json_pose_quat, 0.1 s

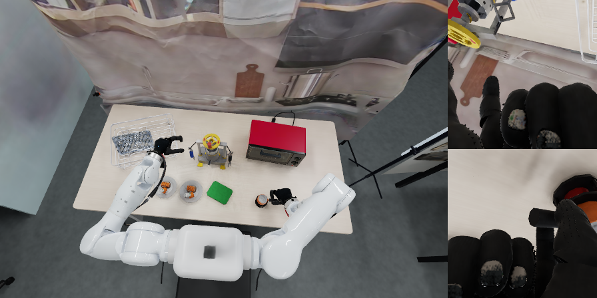R 304 -297 65, -16 59 -79, -97 6 24, 12, tips 2 -144 188, 6 -165 182, -4 -127 90, 6 -125 86, 10 -127 69. L 483 208 296, 22 -79 -57, 96 26 0, 39, tips -33 134 191, -26 178 185, -11 134 94, -1 132 79, 10 126 67. Camera -47 -36 1305, 46 2 -89, 7 -100 1
{"right": {"position": [0.304, -0.297, 0.065], "rotation": [0.142, -0.621, 0.714, 0.290], "gripper": 0.012, "thumb": [0.002, -0.144, 0.188], "index": [0.006, -0.165, 0.182], "middle": [-0.004, -0.127, 0.090], "ring": [0.006, -0.125, 0.086], "little": [0.010, -0.127, 0.069]}, "left": {"position": [0.483, 0.208, 0.296], "rotation": [0.368, 0.538, 0.704, -0.281], "gripper": 0.039, "thumb": [-0.033, 0.134, 0.191], "index": [-0.026, 0.178, 0.185], "middle": [-0.011, 0.134, 0.094], "ring": [-0.001, 0.132, 0.079], "little": [0.010, 0.126, 0.067]}}

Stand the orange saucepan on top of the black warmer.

{"right": {"position": [0.303, -0.296, 0.064], "rotation": [0.140, -0.620, 0.715, 0.291], "gripper": 0.000, "thumb": [0.002, -0.144, 0.189], "index": [0.006, -0.165, 0.183], "little": [0.010, -0.126, 0.069]}, "left": {"gripper": 0.041, "thumb": [-0.032, 0.134, 0.191], "index": [-0.025, 0.177, 0.185]}}
